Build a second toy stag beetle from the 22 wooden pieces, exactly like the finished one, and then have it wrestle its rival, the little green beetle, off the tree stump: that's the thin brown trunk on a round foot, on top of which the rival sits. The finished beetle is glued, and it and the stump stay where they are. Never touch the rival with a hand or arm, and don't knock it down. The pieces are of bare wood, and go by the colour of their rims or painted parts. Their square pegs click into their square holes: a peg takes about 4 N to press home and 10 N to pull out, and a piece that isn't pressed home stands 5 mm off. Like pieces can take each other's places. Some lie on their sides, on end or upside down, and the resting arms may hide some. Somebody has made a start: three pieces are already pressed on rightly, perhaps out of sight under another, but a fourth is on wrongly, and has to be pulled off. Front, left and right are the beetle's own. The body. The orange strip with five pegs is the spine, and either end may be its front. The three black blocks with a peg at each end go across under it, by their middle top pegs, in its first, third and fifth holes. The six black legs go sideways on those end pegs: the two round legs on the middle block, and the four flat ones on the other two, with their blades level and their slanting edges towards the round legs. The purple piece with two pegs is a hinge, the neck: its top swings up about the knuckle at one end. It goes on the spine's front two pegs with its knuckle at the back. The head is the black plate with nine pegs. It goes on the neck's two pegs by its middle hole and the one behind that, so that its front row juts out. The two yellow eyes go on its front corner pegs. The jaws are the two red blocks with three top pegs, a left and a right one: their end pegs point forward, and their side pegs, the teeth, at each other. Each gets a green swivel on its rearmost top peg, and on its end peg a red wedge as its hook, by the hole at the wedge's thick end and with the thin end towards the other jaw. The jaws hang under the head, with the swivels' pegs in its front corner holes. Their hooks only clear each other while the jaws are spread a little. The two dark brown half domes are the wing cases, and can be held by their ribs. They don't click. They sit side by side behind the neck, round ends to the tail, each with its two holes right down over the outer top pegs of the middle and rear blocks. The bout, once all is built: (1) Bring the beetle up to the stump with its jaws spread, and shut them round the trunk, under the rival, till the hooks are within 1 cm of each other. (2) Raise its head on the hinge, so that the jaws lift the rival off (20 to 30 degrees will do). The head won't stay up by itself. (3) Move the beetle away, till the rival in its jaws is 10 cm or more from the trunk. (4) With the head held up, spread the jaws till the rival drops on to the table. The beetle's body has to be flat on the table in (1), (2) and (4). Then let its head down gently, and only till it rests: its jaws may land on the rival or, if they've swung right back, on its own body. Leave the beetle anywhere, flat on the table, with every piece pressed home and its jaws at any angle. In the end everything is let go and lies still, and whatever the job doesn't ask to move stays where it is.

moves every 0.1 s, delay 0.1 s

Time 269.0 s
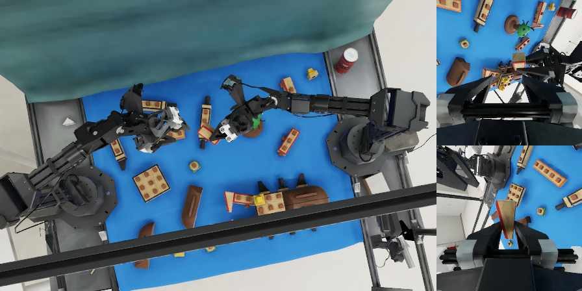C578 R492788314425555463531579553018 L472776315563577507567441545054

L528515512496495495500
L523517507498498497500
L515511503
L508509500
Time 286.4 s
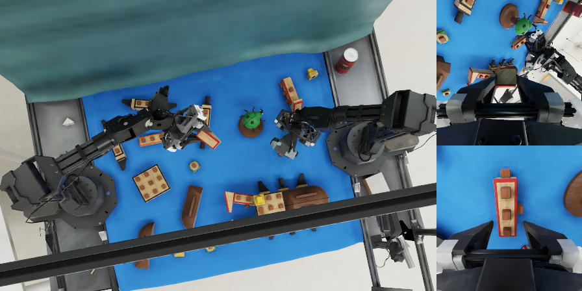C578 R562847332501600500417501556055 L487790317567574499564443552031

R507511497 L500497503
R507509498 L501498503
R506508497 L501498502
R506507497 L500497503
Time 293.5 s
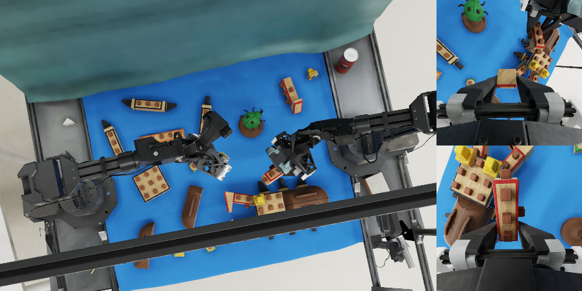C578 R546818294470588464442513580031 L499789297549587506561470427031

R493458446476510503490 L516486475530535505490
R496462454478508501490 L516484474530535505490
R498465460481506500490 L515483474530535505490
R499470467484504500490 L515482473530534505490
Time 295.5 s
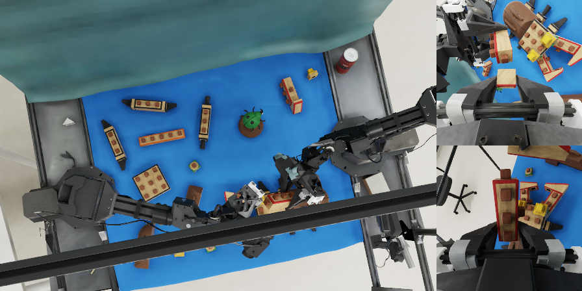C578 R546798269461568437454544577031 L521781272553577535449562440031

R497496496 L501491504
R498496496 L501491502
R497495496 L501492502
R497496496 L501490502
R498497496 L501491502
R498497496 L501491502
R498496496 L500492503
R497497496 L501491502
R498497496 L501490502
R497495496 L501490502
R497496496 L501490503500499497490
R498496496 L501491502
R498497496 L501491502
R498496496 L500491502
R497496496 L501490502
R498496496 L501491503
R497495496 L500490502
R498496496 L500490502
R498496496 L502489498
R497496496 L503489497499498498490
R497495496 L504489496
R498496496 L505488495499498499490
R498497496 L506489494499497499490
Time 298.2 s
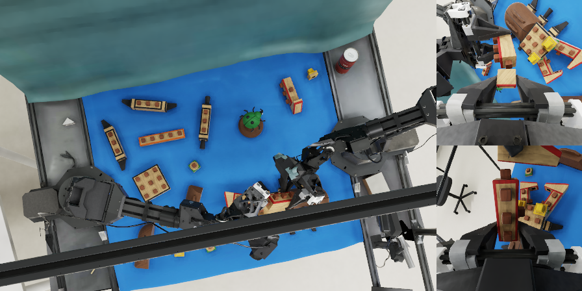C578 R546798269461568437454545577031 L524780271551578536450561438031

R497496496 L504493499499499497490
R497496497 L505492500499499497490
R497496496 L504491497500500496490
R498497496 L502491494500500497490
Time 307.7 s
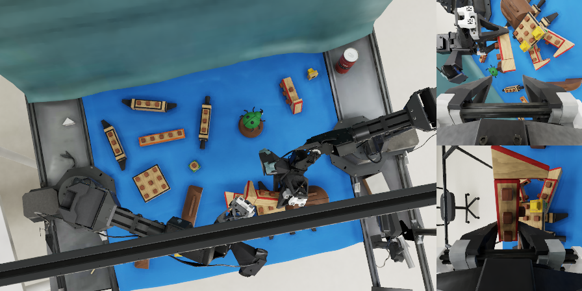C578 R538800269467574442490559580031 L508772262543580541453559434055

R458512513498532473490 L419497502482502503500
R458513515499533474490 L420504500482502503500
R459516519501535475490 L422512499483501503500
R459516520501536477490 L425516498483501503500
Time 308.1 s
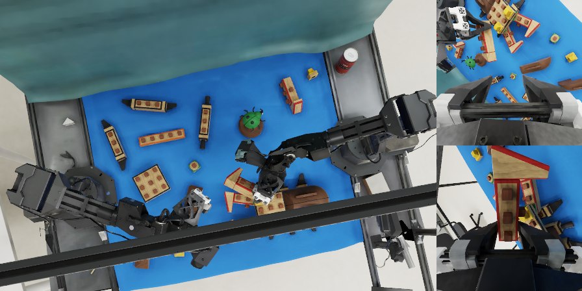C578 R524806273474584452544554571031 L481772262539589521447541426055

R461519522503536479490 L433520497485500503500
R461520524504537480490 L439522497486500503500
R462522526505538481490 L449522497488499503500
R463521528505539483490 L457522497490499503500
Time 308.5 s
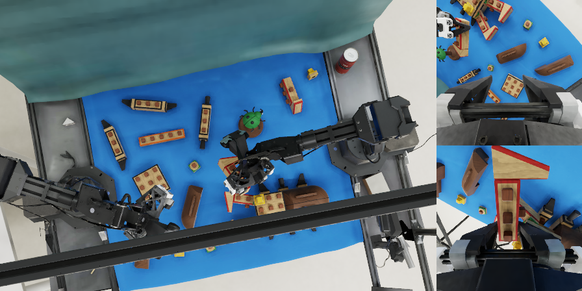C578 R512814281480592466585533541031 L457779261536593504445525420055

R465523529506540485490 L466520497492499503500
R466523533508541487490 L472517497493499502500
R469524533509540489490 L484512498496499502500
R470524533510539490490 L493507500
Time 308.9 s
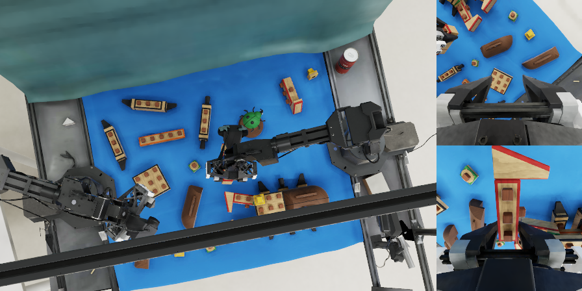C578 R500824290486597482599513494031 L445785260534594496445516418055

R473520531509536493490 L499505500
R477519530509533495490 L500503500
R483521524508524497490 L501502500
R486523519506517499490 L501502500
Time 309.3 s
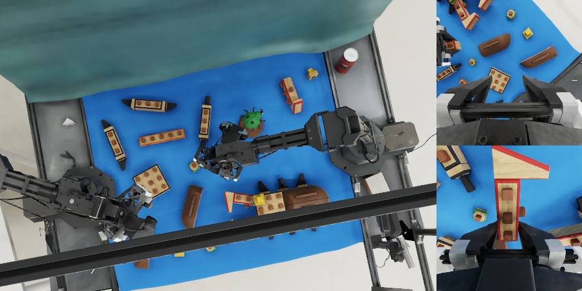C578 R492834300492600497588505453031 L444785260534594495445515418055

R491522511504509500490 L501502500
R493520506502504502490 L500503500
R494508504501502502490 L501503500
R499503504 L501503500
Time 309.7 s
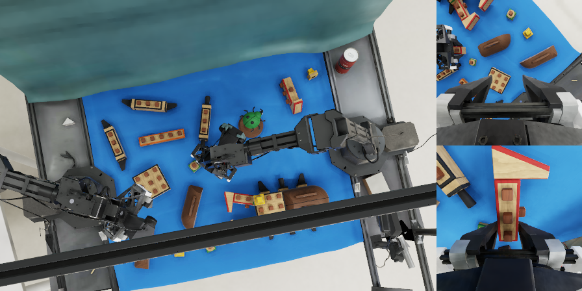C578 R490843303493600501583506444031 L444785260534594495445515418055

R501499504 L501503500
R500498503 L500503500
R500497503 L501503500
R500497504 L501503501
R500497505 L501503500
R499497504 L501502500
R500497504 L501503500
R498495504 L501503500
R500496504 L501503500
R499496504 L501503500
R499496504 L501503501
R500496504 L501502500
R499496504 L501503500
R499495504 L501502500
R499495504 L501503500
R499496504 L501503500
R500496504 L501502500
R499495504 L501502500
R499496504 L501502500
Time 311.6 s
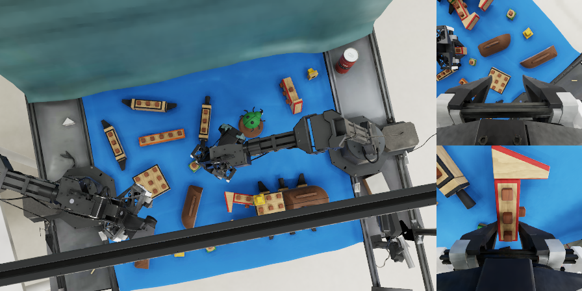C578 R489844303493600501582506444031 L444785260534594495445515418055

R499496503 L500503500
R500496503 L501502500
R500497503 L501502500
R500497503 L501503500
R499497503501500499490 L501503500
R497497503502499499490 L500503500
R497498504502499497490 L501503500
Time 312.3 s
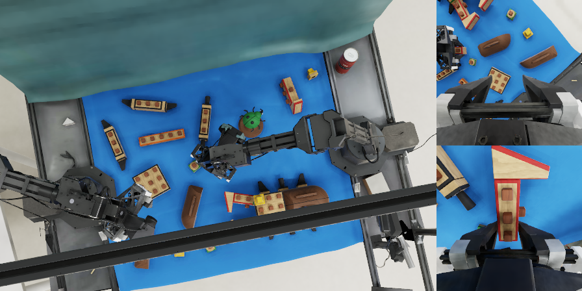C578 R490844304495600501582505444031 L444785260533594495445515418055

R498499503502498497490 L501502500
R499501502 L501502500
R499502503 L501502500
R499500502 L501502500
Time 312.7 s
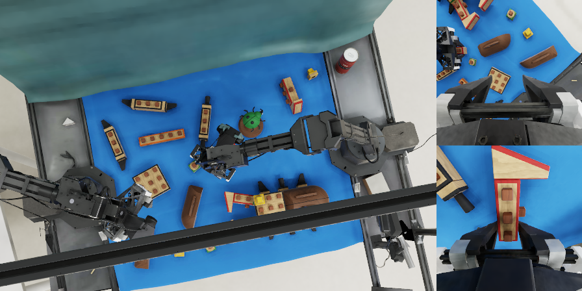C578 R490846304498600502583503445031 L444785260533594495445515418055

R499501502 L501502500
R502504502501500500490 L501502500
R502505503 L500503500
R502506503 L501503500
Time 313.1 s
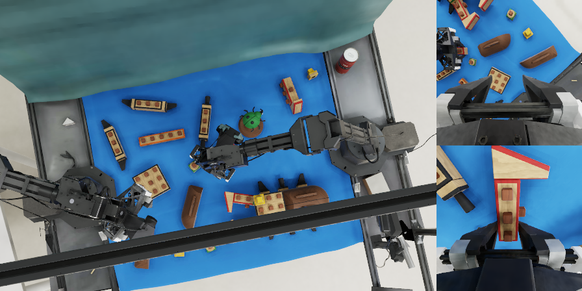C578 R489847304497600502583504445031 L444785260533594495445515418055

R501505502 L501502500
R501506502 L501502500
R501505502 L501502500
R502505501 L501502500
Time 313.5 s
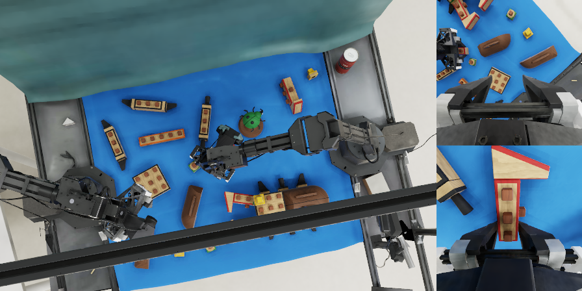C578 R489849304497600502583504445031 L444785260533594495445515418055

R500500500500500500490 L501502500
R500500500 L501502500
R500499501 L501502500
R500498501 L501502500
R500498501 L501502500
R501499502500500500525 L501502500
R500498502501500500525 L501502500
R501499502501500500521 L501502500
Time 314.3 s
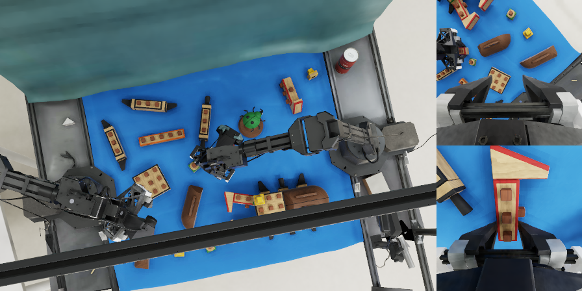C578 R489849304497600502583503444042 L444785260533594495445515418055

R500498502 L501502500
R500498501 L501502500
R500498502 L500503500
R501499502 L501502500
R502499501 L501503500
L501503500
R500497501 L501502500
R501499501 L501503500
R501498500 L501502500
L500503500
R501498501 L500503500
R501498500 L500503500
R501484500 L501502500
R501473501 L500502500
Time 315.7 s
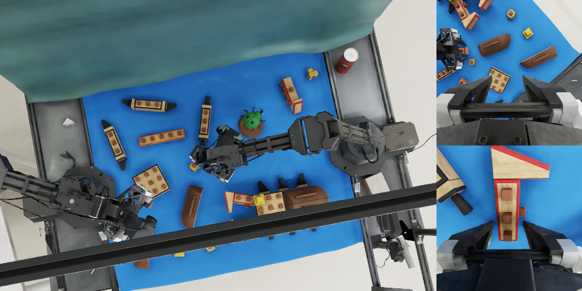C578 R490849304498600502583503444054 L444785260533594495445515418055

R501456500500499502500 L501502499
R499440500500498504500 L501502500
R507430502500493507500 L501502500
R517428502500488508500 L501502500
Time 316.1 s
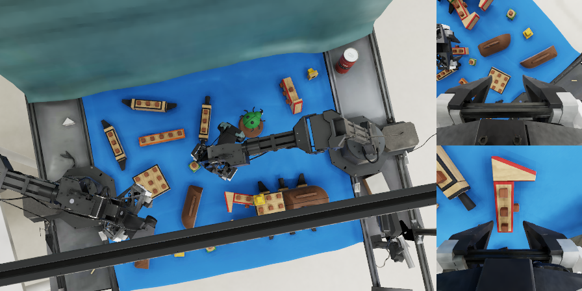C578 R492836304498600502585503447054 L444785260533594495445515418055

R529427503500484509500 L512509507499491503500
R537430505500483508500 L525516513497482506500
R545434506501483507500 L537526524496472509500
R550438506502482507500 L544529529495467509500
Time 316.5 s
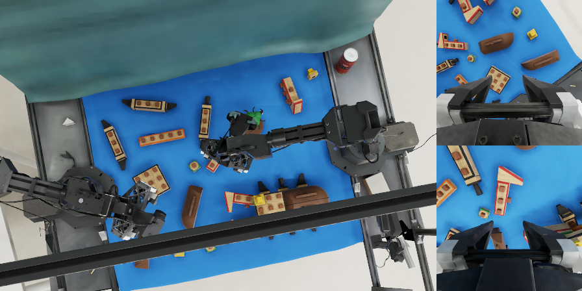C578 R501815304489599500593510463054 L449789263529596497456511411055

R555444507502481508500 L545536538495463510500
R558449508503481508500 L545540542494462510500
R561459509503481508500 L540545548495462509500
R561465509504481508500 L535548551495463509500
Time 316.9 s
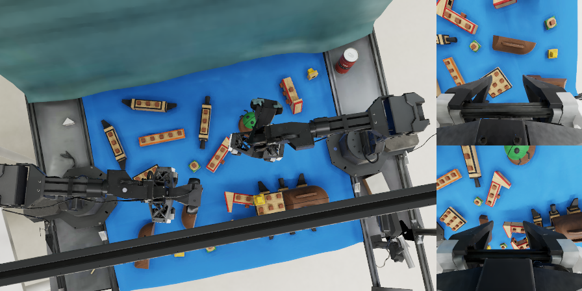C578 R520796306480598498597520487054 L463803276516599502500502400055

R558475509504483507500 L527549551496465508500
R555482508504484506500 L522547551496466507500
R548489508504486505500 L515544547497469506500
R542494507504487504500 L510541542497472506500
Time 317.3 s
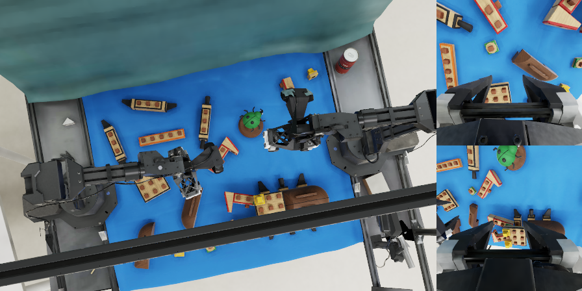C578 R540786309471596497595529509054 L471821293504600501543499410055

R533498506503489503500 L506537533498479504500
R528503505503491502500 L505534524499485502500
R516505504502495500500 L504528513499492500500
R506505502 L503525506500497500500
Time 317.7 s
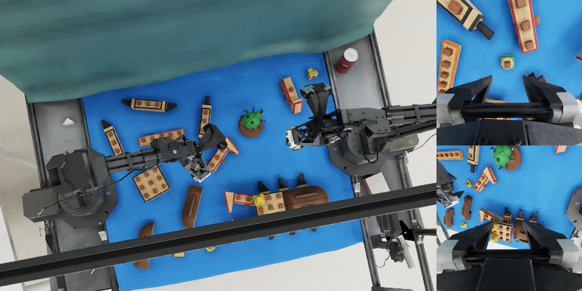C578 R552784310466594496591534522054 L473835303498600499563500423055

R501505501 L501515501
R499506501 L498506500
R498505501 L498501499
R499506501
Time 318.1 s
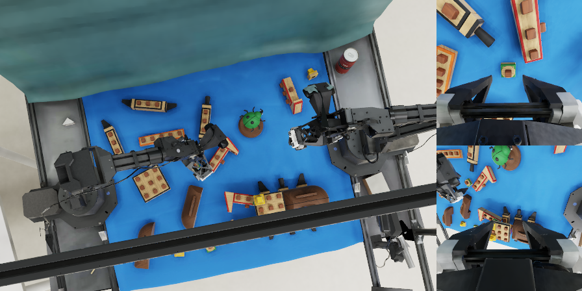C578 R553784310466594495591534523054 L474840304499600498565500424055

R499505501
R499505501 L499499499
R498505501 L498499499
R498505501 L499498499
R499505501
R499505501
R499506501 L500498499
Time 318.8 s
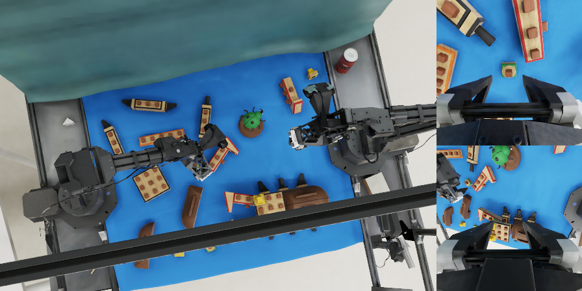C578 R553784310466594495591534523054 L474840304498600498565500424055

R499505501 L501498500
R499505502
R499505501 L501498499
R498504501 L501498499
R498505501
R498505501 L501497500
R499505501
R498505501
R498505501
R499505501
R499505501
R498505501
R499505501
R499505501
R498505501 L500502500
R498504501 L499505498
R498505501 L499506498
R498505501 L499507499501500500500
R499505501 L499510498
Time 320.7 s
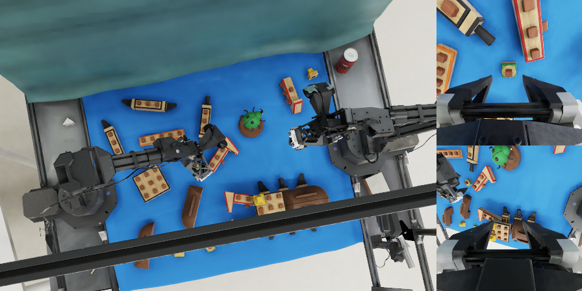C578 R553784310466594495591534523054 L474841304499600499565500424055

R498505501 L498508499
R498506501 L498509499
R498505501 L498513499
R498504501 L498512499
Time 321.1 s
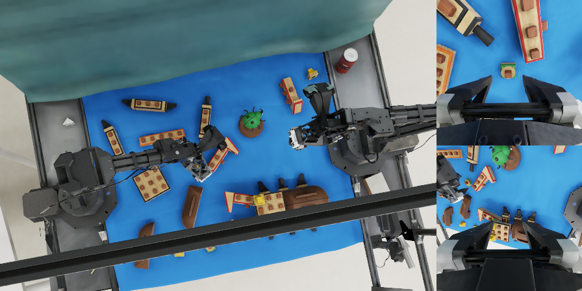C578 R553784310466594495591534523054 L474842304500600500565500424055

R499506501 L498513500
R499505501 L498514500
R498505501 L498513499
R499505502 L497514499
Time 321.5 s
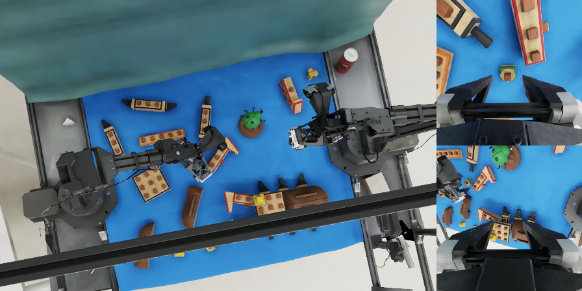C578 R553784310466594495591534523054 L474844304500600500565500424055

R498505501 L497515499
R499505501 L497514499
R499505501 L498513499
R498504501 L498512500
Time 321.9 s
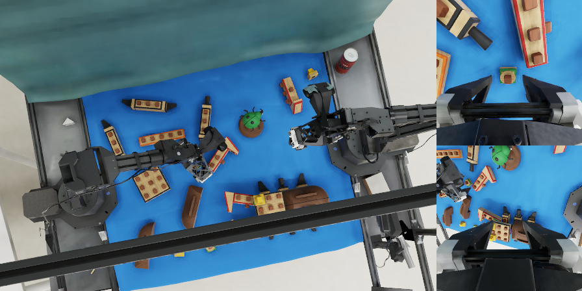C578 R553784310466594495591534523054 L474846304500600500565500424055

R498504502 L497510499
R499505501 L497509499
R499505501 L497508499
R498505501 L497508499
R498504501 L497508499
R499505501 L497508499
R499505501 L497507499
R498504501 L497507499
R499505502 L497508499
R498505501 L497507499
R498504501 L497507499
R498505501 L498507500
R498505501 L496508499
R498505501 L497507499
R498505500 L497507499
R498505501 L497507500
R498505501 L498507500
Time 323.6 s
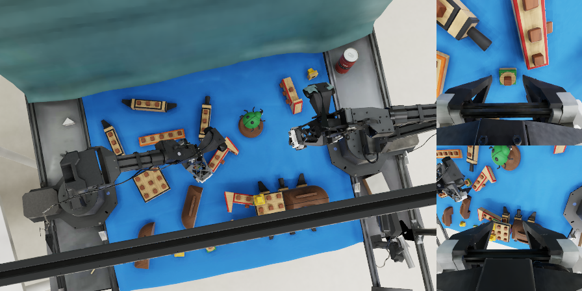C578 R553784311466594495591534523054 L474847304500600500565500424055

R498505501 L499506500
R499505501 L498503499
R498504501
R498504501
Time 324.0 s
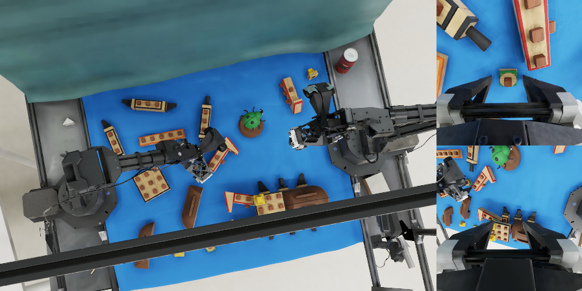C578 R553784311466594495591534523054 L474848303499600500565500424055

R498505501
R498505501
R498505501 L499502500
R498504501 L500502499
R499505501
R499504501
R499504501
R498504501
R498504501 L500500500500500500460
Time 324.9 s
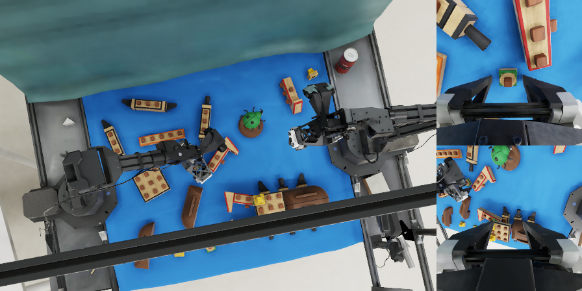C578 R553784311466594496591534523054 L473848303499600499565500424055

R499504501 L500500501500500500460
R498503501 L500499500500500500460
R499504502 L500499500500500500470
R498504501 L500501500500500500470
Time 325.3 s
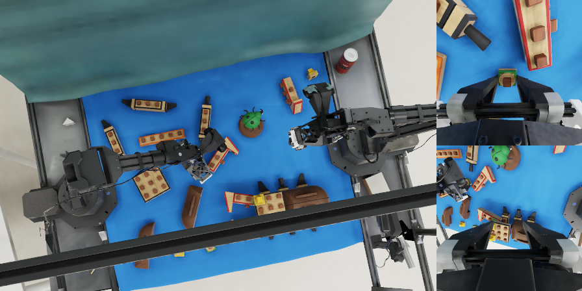C578 R553784311466594496591534523054 L473849303499600499565500424031

R498504500 L500499501500499500470
R498504501
R498503501
R498503501
R498503501 L500498501
R499504501
R498503501
R498503501
R499504501
R498503501
R498503501
R499504501
R499504501
R498504501
R498503501
R499504501
R498503501
R498503501
R499504501
R498503501
R498503501
R498503501
R498503501
R499503501
R499504501
R498503501
R498503500 L501489500
R498503501 L501479500
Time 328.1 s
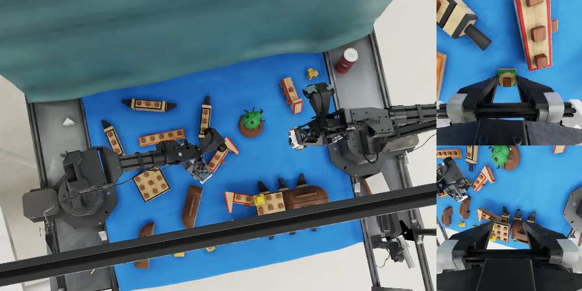C578 R553784311466594496591534523054 L473848303498600499565501424031

R498503501 L509464500501497497490
R498503500 L516455501501494493490
R498503501 L528450502501487487490
R498503501 L538449502501481483490
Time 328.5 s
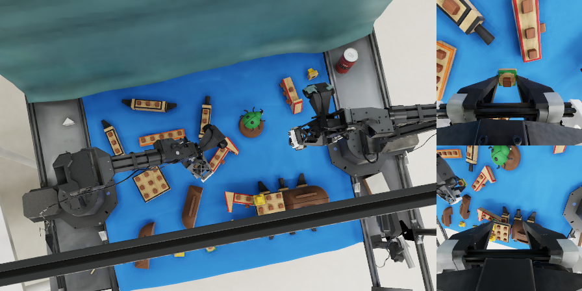C578 R553784311466594496591534523054 L476837303502600500570499428031

R498503501 L532473501501484486490
R498503501 L525494500501489489490
R498503501 L516512500501495493490
R498503501 L508523500500499497490
